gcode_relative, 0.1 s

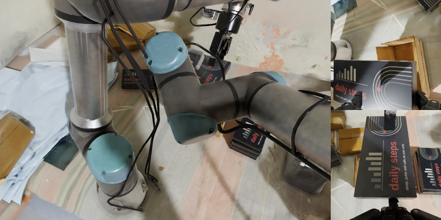R 277 268 228, 51 11 -85, 23 -97 1, 1. L 448 312 249, -49 -12 -86, 84 18 -50, 88. Camera -117 -1 702, 49 47 -73, 69 -72 0

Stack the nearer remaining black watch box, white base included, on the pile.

T1 G91 G1 X-0.1 Y0.0 Z-0.5 A0.0 B0.0 C0.0 S0.0
T2 G91 G1 X-0.1 Y-1.2 Z0.0 A0.0 B0.0 C-0.2 S87.2
